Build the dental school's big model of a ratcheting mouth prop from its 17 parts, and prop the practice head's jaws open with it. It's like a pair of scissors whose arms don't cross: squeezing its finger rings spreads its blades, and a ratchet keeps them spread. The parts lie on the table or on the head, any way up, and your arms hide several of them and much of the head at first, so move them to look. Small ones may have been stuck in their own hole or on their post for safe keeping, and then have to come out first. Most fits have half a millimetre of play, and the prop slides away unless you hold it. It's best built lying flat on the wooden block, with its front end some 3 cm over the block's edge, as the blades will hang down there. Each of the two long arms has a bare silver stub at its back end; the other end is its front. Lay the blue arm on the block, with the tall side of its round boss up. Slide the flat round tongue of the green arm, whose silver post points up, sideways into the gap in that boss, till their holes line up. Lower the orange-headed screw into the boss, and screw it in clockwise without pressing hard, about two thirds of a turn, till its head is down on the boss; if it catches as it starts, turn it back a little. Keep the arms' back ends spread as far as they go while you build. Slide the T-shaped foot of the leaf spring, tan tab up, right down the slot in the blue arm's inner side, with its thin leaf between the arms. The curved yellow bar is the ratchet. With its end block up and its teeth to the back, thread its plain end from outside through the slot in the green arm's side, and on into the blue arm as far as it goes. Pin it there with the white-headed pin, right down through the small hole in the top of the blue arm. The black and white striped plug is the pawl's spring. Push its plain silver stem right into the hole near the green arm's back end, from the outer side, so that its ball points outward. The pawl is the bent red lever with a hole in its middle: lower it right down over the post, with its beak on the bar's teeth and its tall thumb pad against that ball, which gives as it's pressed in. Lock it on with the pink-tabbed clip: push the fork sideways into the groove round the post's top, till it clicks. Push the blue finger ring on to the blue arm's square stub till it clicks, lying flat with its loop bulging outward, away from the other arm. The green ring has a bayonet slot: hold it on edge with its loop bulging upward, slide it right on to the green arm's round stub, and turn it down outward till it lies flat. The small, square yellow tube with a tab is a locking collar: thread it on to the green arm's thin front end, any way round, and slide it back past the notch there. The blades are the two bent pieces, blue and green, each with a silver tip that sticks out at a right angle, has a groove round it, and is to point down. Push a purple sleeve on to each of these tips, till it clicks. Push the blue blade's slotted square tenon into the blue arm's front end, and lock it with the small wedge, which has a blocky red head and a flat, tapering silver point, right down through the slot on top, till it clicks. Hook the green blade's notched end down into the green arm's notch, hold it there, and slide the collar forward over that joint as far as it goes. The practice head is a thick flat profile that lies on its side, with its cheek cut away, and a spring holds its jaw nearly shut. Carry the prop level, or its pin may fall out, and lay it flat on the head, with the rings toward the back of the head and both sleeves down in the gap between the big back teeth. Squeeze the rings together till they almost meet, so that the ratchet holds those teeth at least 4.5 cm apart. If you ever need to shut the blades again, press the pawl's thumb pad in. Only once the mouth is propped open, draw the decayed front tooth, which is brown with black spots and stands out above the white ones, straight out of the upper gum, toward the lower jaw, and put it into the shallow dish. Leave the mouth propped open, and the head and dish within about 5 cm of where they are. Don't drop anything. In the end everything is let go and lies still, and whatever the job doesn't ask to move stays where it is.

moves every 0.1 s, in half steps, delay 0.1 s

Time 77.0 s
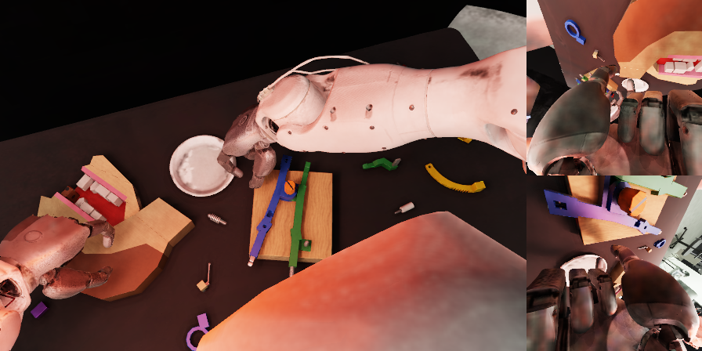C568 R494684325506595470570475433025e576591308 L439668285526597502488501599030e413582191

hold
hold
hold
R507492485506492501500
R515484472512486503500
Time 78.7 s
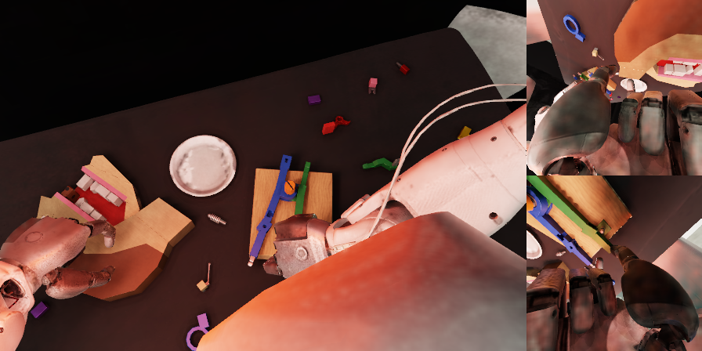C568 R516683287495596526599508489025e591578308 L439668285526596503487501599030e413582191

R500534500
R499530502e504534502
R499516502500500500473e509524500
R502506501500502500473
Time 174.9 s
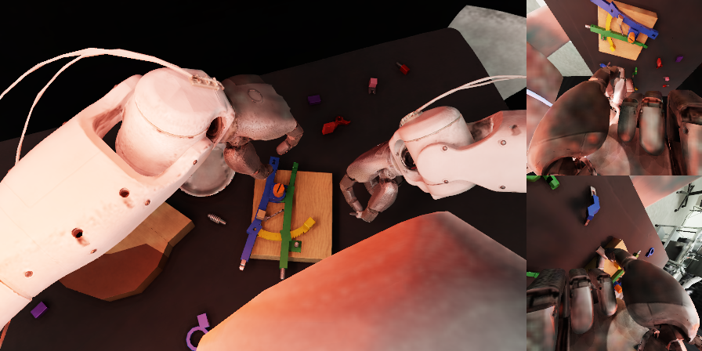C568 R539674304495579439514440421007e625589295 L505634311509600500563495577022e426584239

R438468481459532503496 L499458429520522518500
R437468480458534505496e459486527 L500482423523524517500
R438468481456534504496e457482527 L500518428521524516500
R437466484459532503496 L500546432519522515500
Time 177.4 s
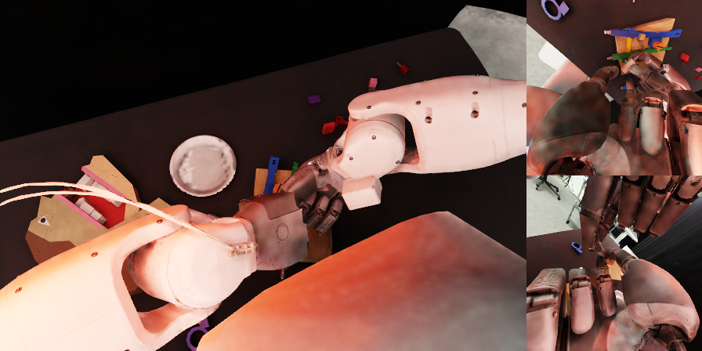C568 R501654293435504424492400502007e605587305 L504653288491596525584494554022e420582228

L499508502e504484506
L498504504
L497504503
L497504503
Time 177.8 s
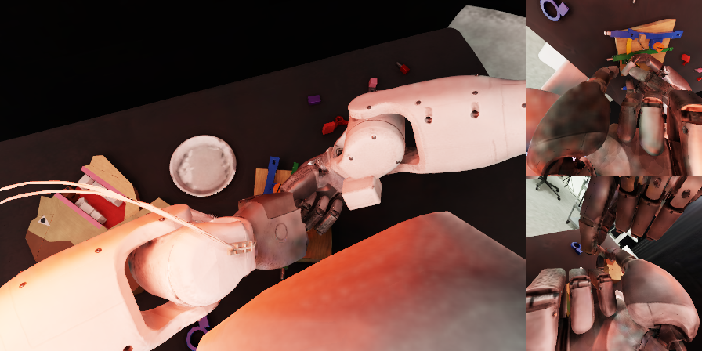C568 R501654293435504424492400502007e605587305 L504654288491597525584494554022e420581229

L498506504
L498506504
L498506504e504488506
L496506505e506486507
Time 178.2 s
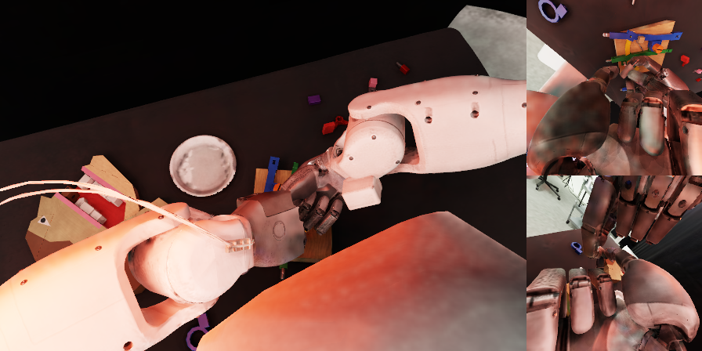C568 R501654293435504424492400502007e605587305 L503655289491597524584494554022e420581229

L498504505
L498504504
L500502500500500500476
L500502500500500500476
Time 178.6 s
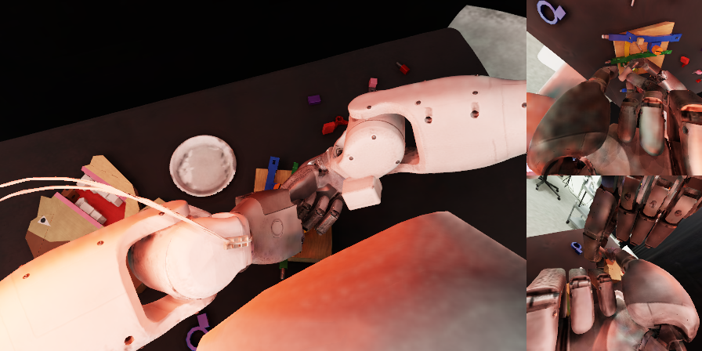C568 R501654293435503424492400502007e605587305 L503656290491597525584494554009e421580230

L500500500500500500494
L500500500500500500494
L500500500500500500494
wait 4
R500500500500500500519
R500500500500500500519
R500500500500500500513
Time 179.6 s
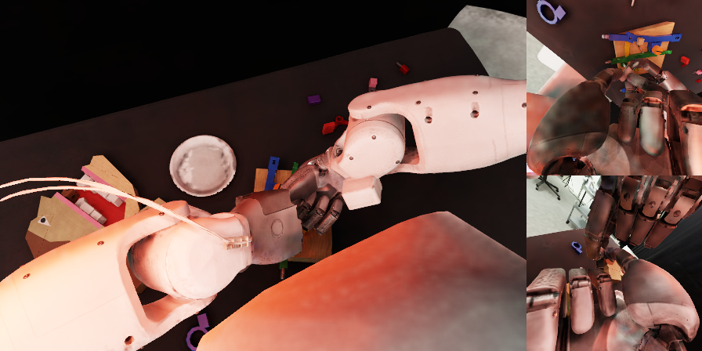C568 R501654293435504424492400502019e605587305 L503656290491597525584494554009e421580230

hold
hold
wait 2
R505500504
R508498510
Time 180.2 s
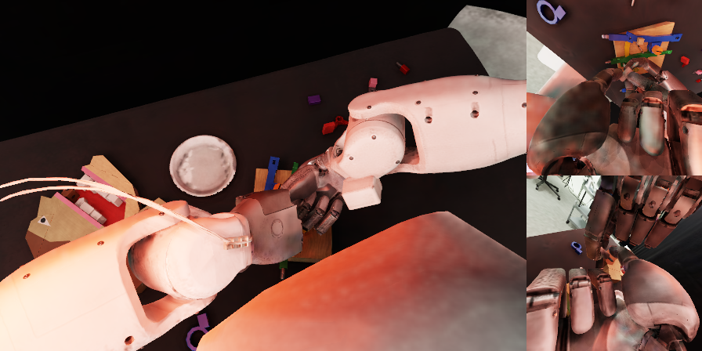C568 R502654293435503424492400502020e605586305 L503656290491597525584494554009e421580230

R510498511e492474503
R509500509e485468504
R507498510
R507500510
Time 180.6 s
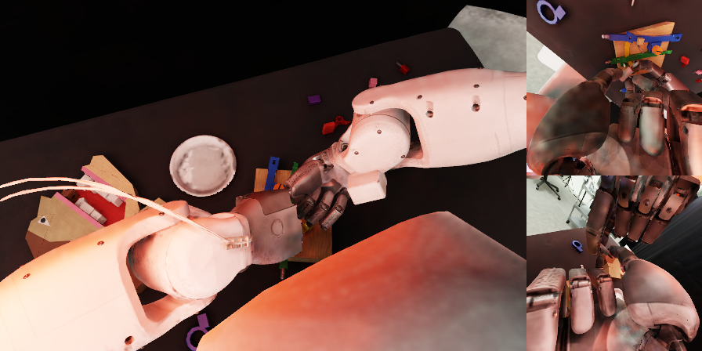C568 R504654296435504424492400502020e603582306 L503656290491597525584494554009e421580230

R504500506e485476504
R505500504e480468504
R504498506
R504498506
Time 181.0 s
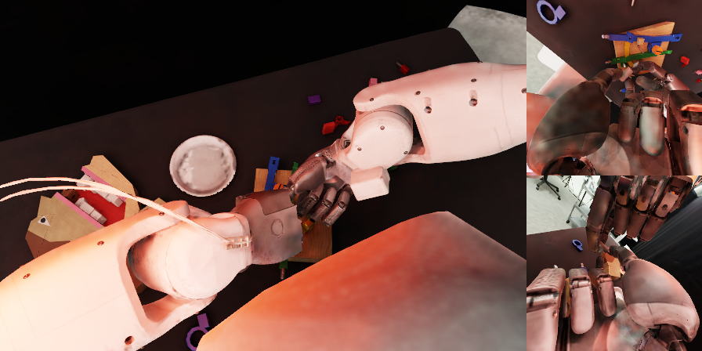C568 R505654297435504424492400502020e601578306 L503656290491597525584494554009e421580230

R504498506
R506500505e481474502
R506500505e477470503
R504498506
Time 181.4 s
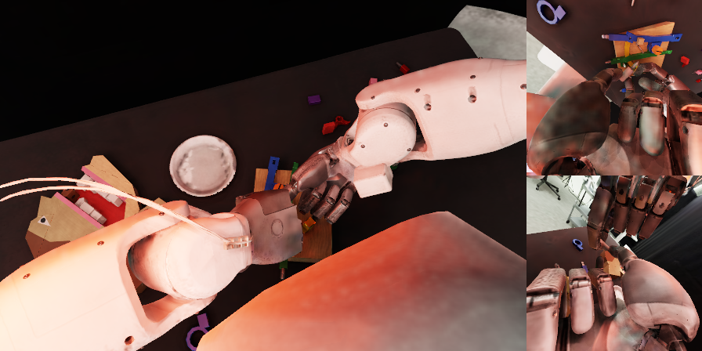C568 R506654298435504424492400502020e600576306 L503656290491597525584494554009e421580230

R504500506
R504500506
R506500505e484480501
R506500505e479476502
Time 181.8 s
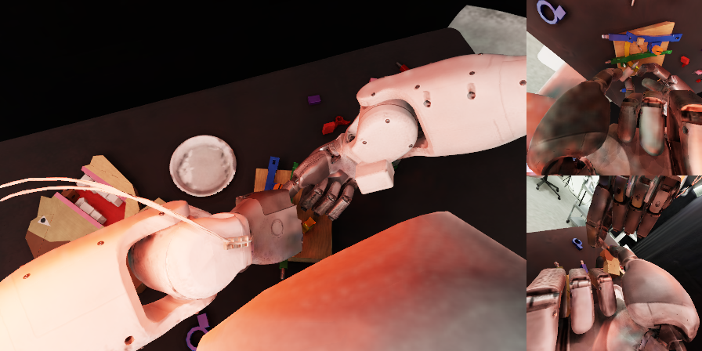C568 R507654299435503424492400503020e598574306 L503656290491597525584494554009e421580230

R502498505
hold
hold
hold
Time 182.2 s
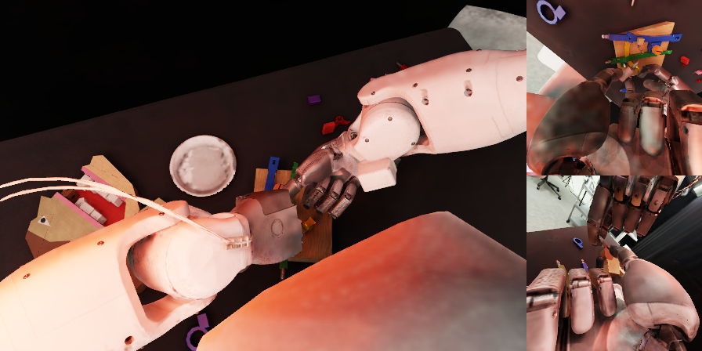C568 R507654300435504424492400502020e597571306 L503656290491597525584494554009e421580229

hold
R515500511505498498500 L499504502499496493494
R529500522508494497500 L498506504496490485494
R547502537514492498500 L495508506493482477494
R561506545520490496500e510474492 L494510508491478472494
R574508555530488496500e518470489 L495514511488474464494
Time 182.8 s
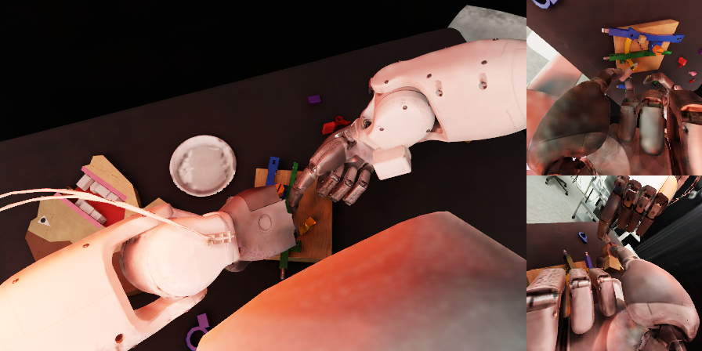C568 R519655308441516421489401488021e601568304 L503658291508598519573482566009e418586225

R582508561538484499500 L494516513488472459494
R570512554544488505500 L492516512488470459494
R554516544549490509500 L492516512485470460494
R535518529550492512500 L492516512485470460494
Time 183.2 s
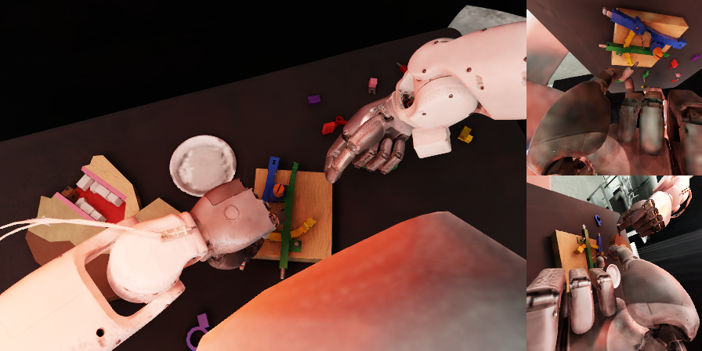C568 R532658318447538424494409459021e608565302 L502661293531594514552471580009e417592220

R519520515548496515500 L494516513488470459494
R502520501547498517500 L494516513488470459494
R488522492547500517500 L492516512486470458494
R473522481546500521500 L492518512486470458494
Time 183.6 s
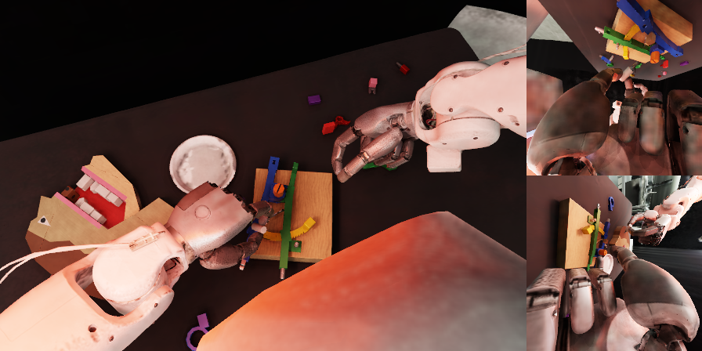C568 R532662318443557441505431428021e615567299 L501664296556582515522468592009e416600217

R464524473546500521500 L495518511488470459494
R453526463546500521500 L495516511487470461494
R443528456545500522500 L495516511487472461494
R440526453541500521500 L495516511488472459494
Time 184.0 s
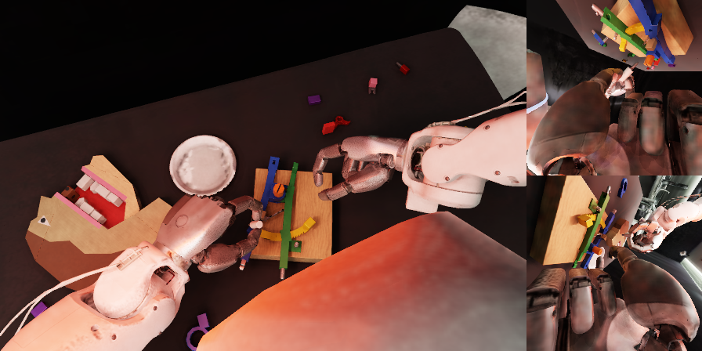C568 R523668311433564463514461409021e612574301 L499667299574563523492475597009e418607214

R440524453536500518500 L495516511486470458494
R452520461525500513500 L496516509487472461494
R464514468517500510500e476550509 L498516510490474465494
R481508485509500504500e501534498 L499514508493480473494
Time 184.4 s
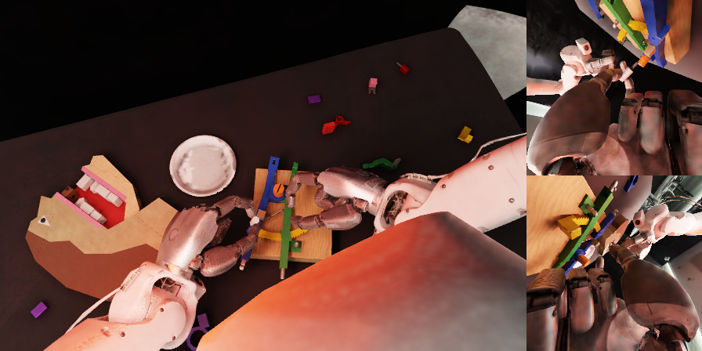C568 R512672303426563476517483403021e605583305 L498671301584542535466491593009e420615213

R497504497 L498514504494486480494
L499524502495492487494
L501534503498496495494
Re516512494 L502520501
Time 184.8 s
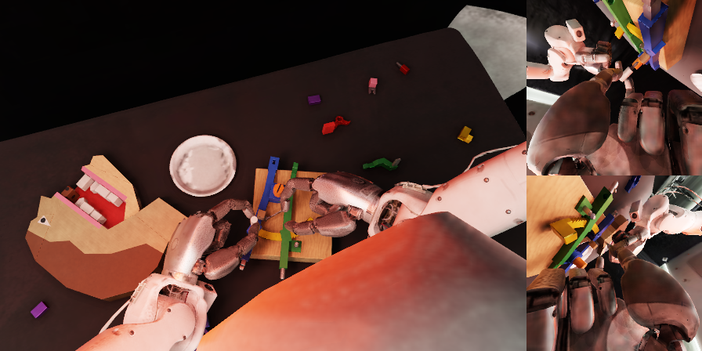C568 R512673303426563477517484403021e605586305 L498676302585535540459498591009e423620212

Re516512494 L501504498e504510491
Le502508490
hold
hold
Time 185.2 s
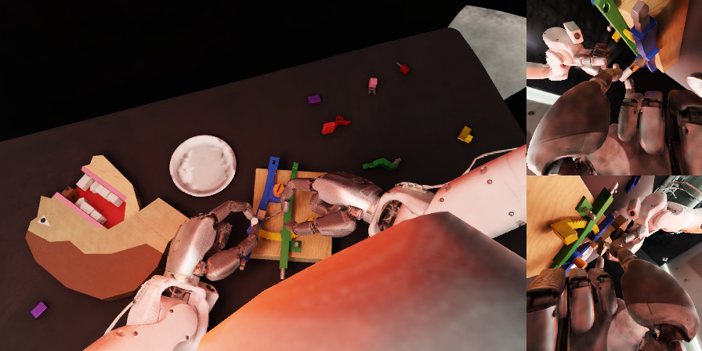C568 R512673303426563477517484403021e606587305 L498676302585535540458497591009e424622212

hold
hold
hold
hold
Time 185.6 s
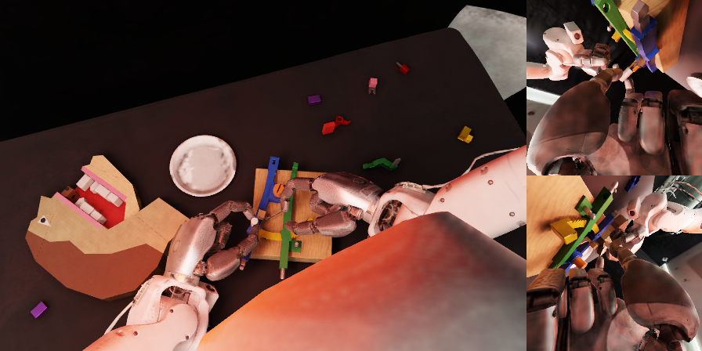C568 R512673303426563477517484403021e607587305 L498676302585535540458497591009e424622212

L500504500
L500506500498500499494
L502506501
L502508501
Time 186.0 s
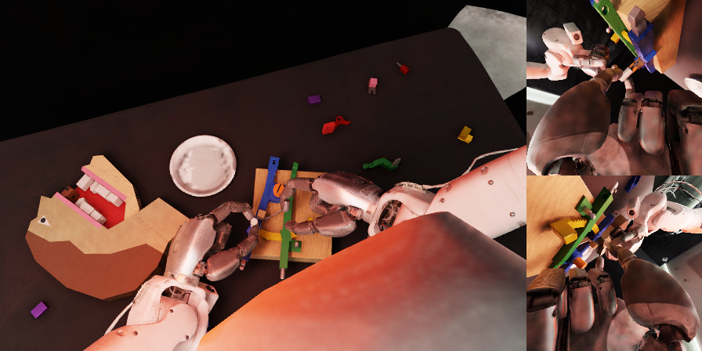C568 R512673303426563477517484403021e607587305 L498677302585535540458498591009e424623212

L501506498
Le504510491
Le504510491
hold
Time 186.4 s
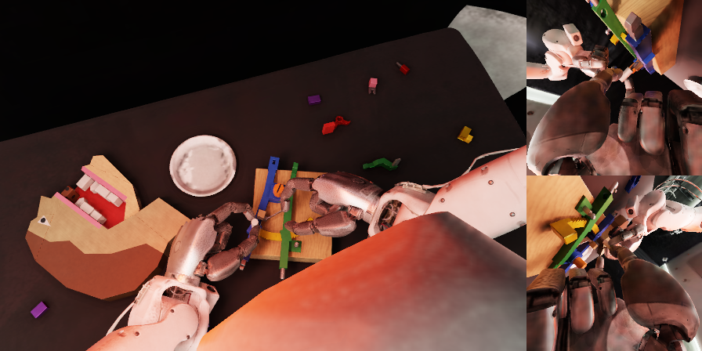C568 R512673303426563477517484403021e607587305 L498678302585535539458498591009e424624211

hold
hold
hold
hold
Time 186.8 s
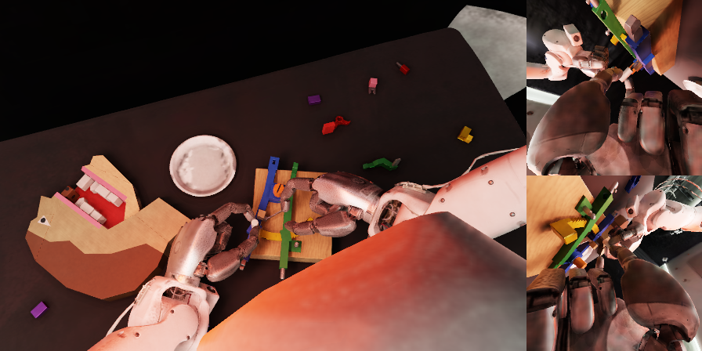C568 R512673303426563477517484403021e607587305 L498678302585535539458499591009e425624211

L499504502499500497494
L499506502
L503506499
L503506499
L502506501
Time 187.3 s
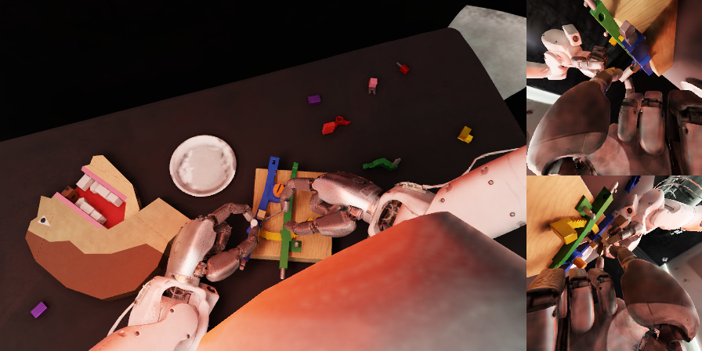C568 R512673303426563477517484403021e607587305 L498680302585534539458499591009e425625211

L500506500
Le504510491
Le504510491
hold
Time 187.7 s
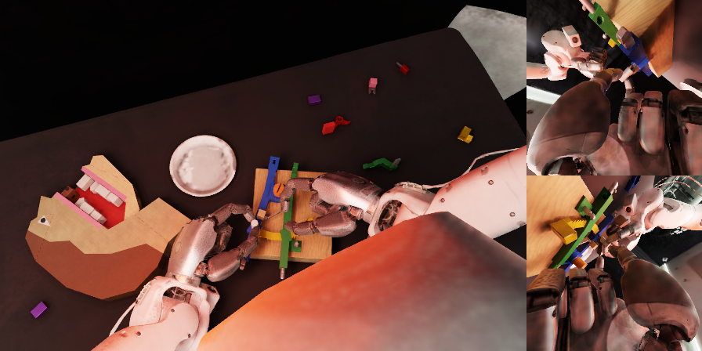C568 R512673303426563477517484403021e607587305 L498680302585534539458499591009e426626210

hold
hold
L500504500
L500506500
L502506501
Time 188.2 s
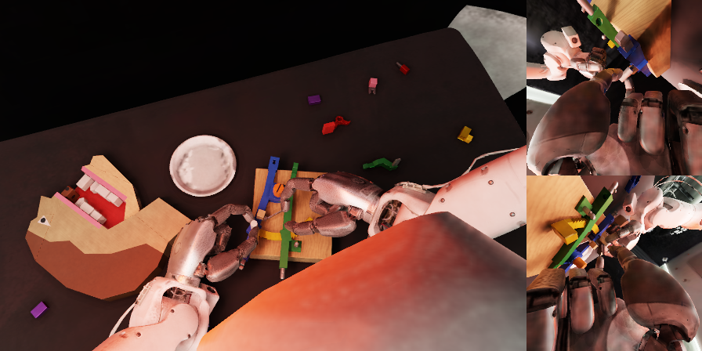C568 R512673303426563477517484403021e607587305 L498681302585534539458499591009e426627210

L502504501
L502504501
L502506501
L502508501e509514491
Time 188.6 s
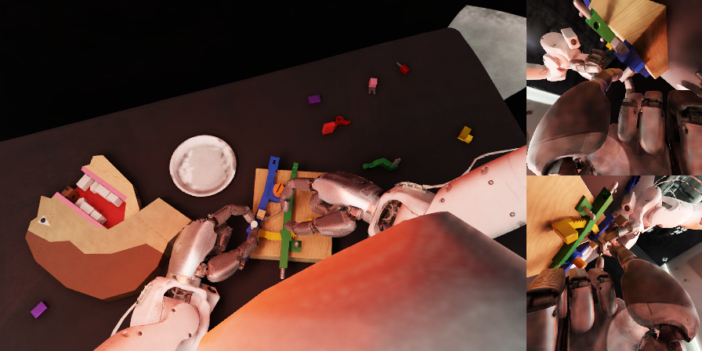C568 R512673303426563477517484403021e607587305 L498682302585534539458499591009e427628210

L502506501e507514490
L501504498
hold
hold
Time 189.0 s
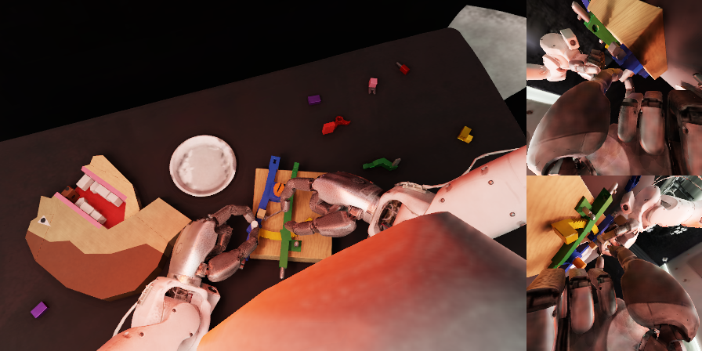C568 R512673303426563477517484403021e607587305 L498683302585534540458499591009e427629209

hold
L501500498501500498519
L501500498501500498519
L500500500498500499513
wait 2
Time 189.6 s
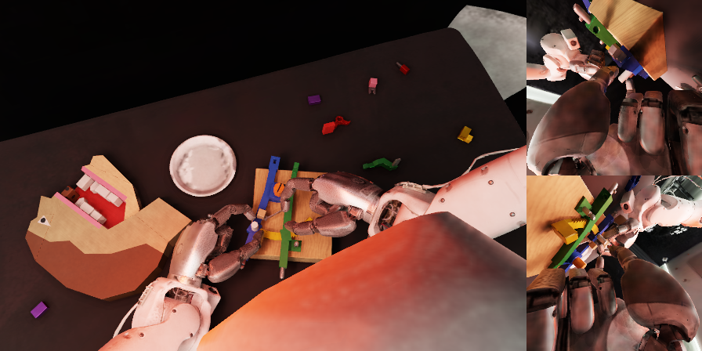C568 R512673303426563477517484403021e607587305 L498683302586534539458500591023e427628208

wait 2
L491486496
L484472493
L478470495499504506500
L478472495501506512500
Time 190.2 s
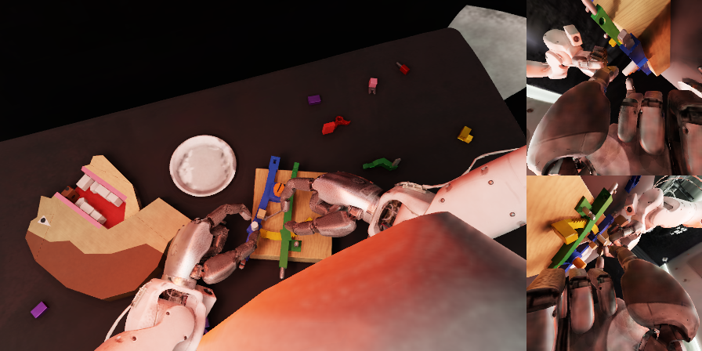C568 R512673303426563477517484403021e607587305 L496678301586535538460499592023e425625207

L482480501502512521500
L487488505500518529500
L485494509501524538493
L484502510500528544493
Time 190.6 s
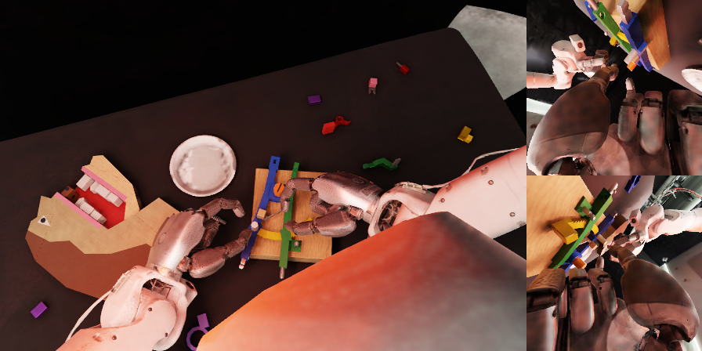C568 R512673303426563477517484403021e607587305 L492676301581552527473491596022e421619208

L483514512500528544500
L483524512502528545500
L484528510501530547500
L484526510501530547500
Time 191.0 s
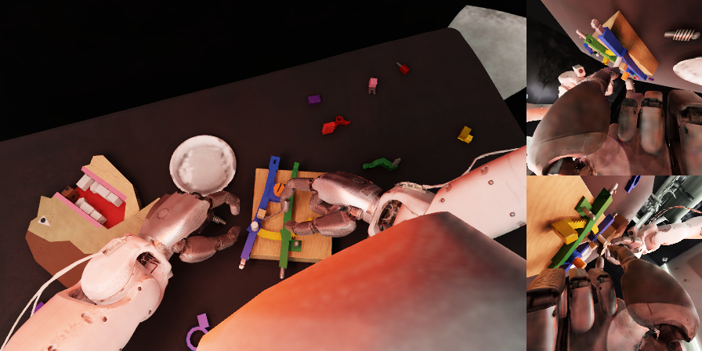C568 R512673303426563477517484403021e607587305 L489680303562577511499486599018e420613214

L485526513501530547500
L485528513501530547500
L486526511501530547500
L486526511501530547500
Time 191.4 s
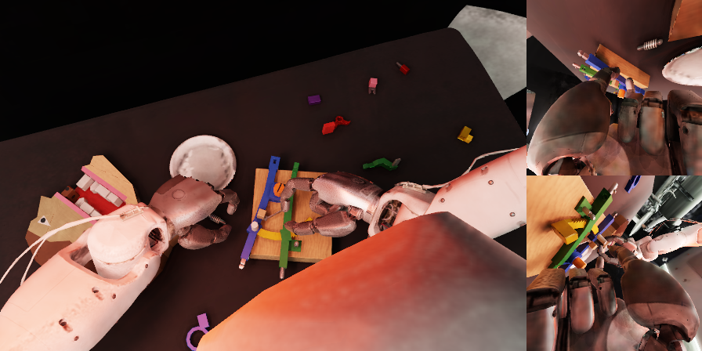C568 R512673303426563477517484403021e607587305 L484687306529596500529491595018e422608224

L487524509501526542500
L490522508501524538500
L492516507500518529500
L495512506500514520500
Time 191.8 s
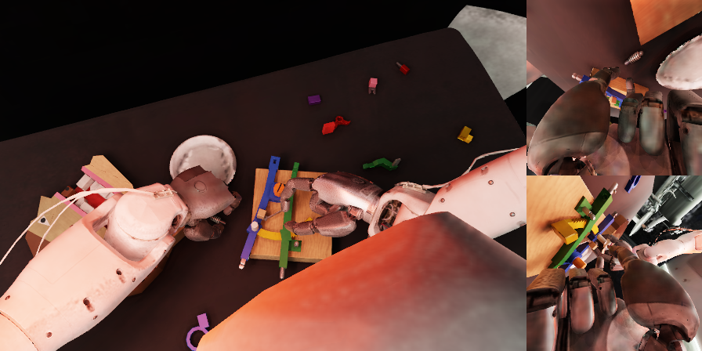C568 R512673303426563477517484403021e607587305 L482691308504600498545500589018e424606231

L497506503500508511500
hold
hold
hold
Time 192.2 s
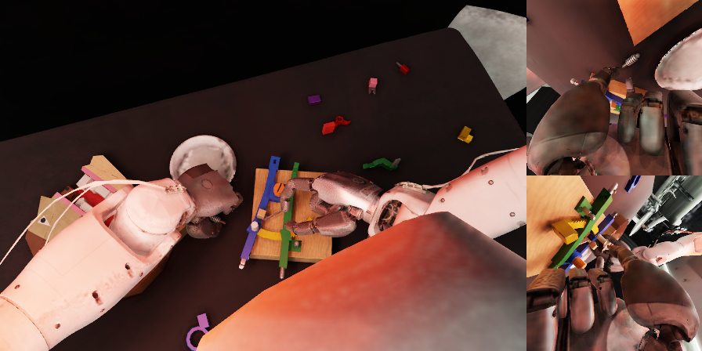C568 R512673303426563477517484403021e607587305 L482692308501600497547502588018e425605233

hold
L500512500
L502524501
L504522500
L503518499
L502520501
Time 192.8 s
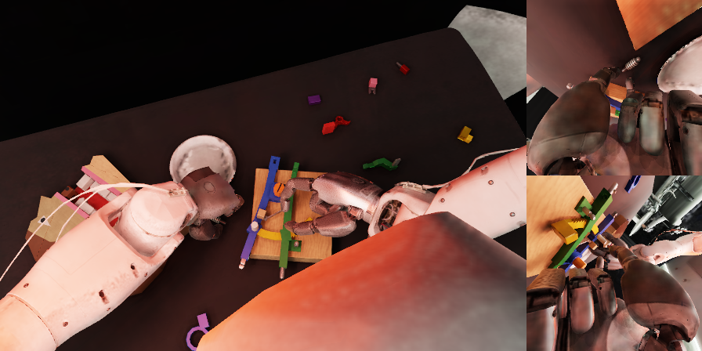C568 R512673303426563477517484403021e607587305 L482696308501600497547502588018e426607234

L502518501
L502514501
L500510500
L500508500502498501483
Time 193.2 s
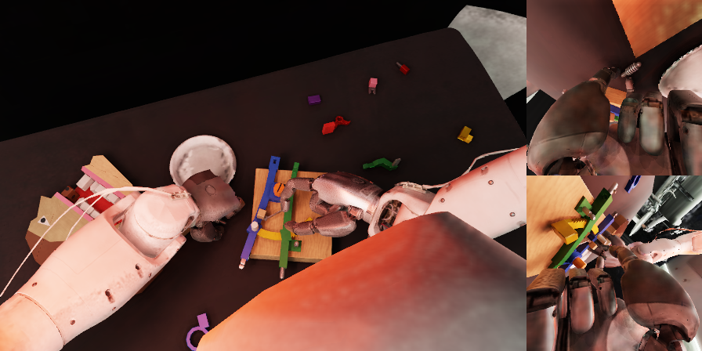C568 R512673303426563477517484403021e607587305 L482699308501600497547502588018e427608235

L500508500502498501483
L500506500
hold
hold
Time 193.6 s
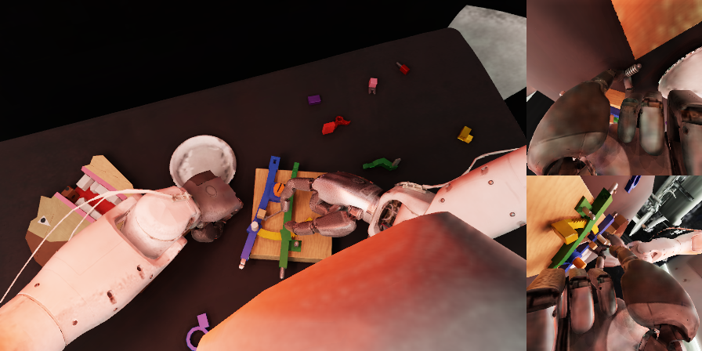C568 R512673303426563477517484403021e607587305 L482700308501600498546501589002e427609235

hold
L499490497
L499478497
L499484502
L499484502
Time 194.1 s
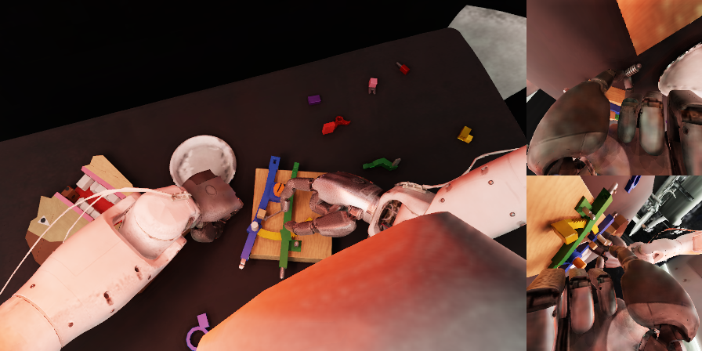C568 R512673303426563477517484403021e607587305 L482697308500600498547502588002e426607234

L500476500
L498470499
L498484499
L499496502
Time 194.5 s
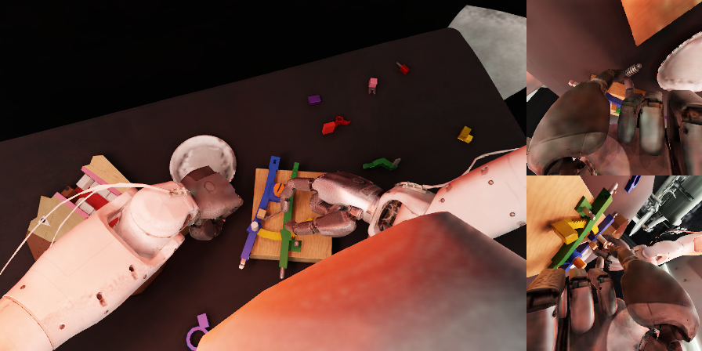C568 R512673303426563477517484403021e607587304 L482693308500600498547501589002e425605233

hold
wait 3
R515498511504494495500 L484490491499494497500
R529496522509488489500 L468482483499488493500
R544492538516482483500 L444470474500478491500
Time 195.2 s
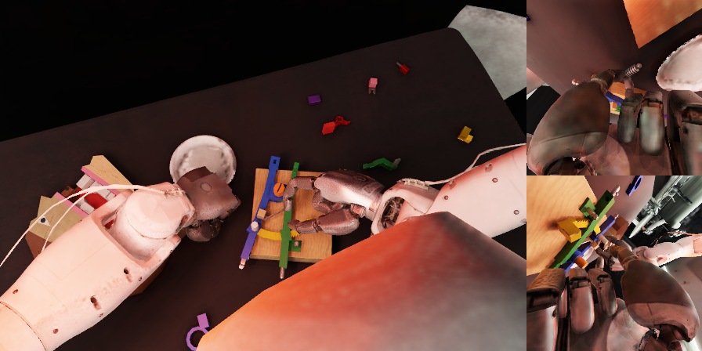C568 R516672306431568475522487403021e610582303 L478690305504600497541501591002e422603226

R558490546519478478500e544456480 L432462467499472488500
R571488556521474474500e549452474 L415454459497466488500
R580488565524472471500 L406448455498464486500
R578486564527468470500 L401448453499462484500
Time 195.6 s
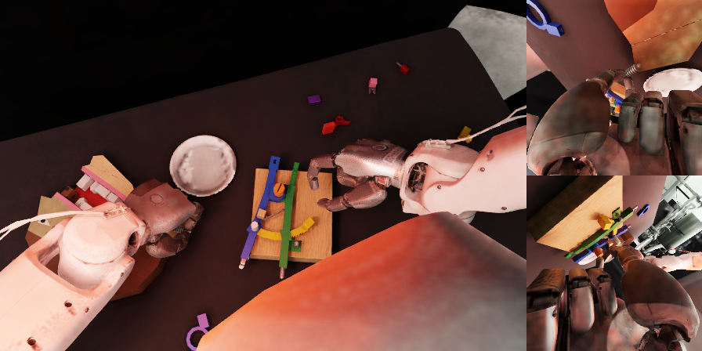C568 R532671317452584475541496409021e616572300 L460680296515599498517500599002e415599208

R578486564525468470500 L401448451499462484500
R573486557521472472500 L414452457499466487500
R565488551520476476500 L423458461499470488500
R548492539515482481500 L441468471498476490500
